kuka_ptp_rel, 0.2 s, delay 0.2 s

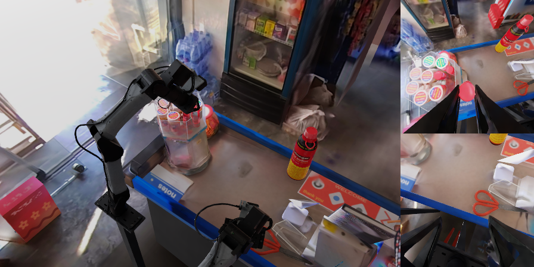R joints -6 32 38 -63 -15 -23, 166 -220 157, 55 21 -81, 38 -93 1, 85. L joints -20 94 125 -81 -5 -6, 355 140 389, 64 -13 -76, -20 -98 0, 28. Camera -332 -415 1198, 54 41 -74, 61 -79 0

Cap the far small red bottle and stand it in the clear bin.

R: GRIP(85.9)
L: PTP_REL {A1 2.91, A2 0.53, A3 -0.34, A4 -0.20, A5 2.21, A6 2.62}
L: GRIP(21.6)
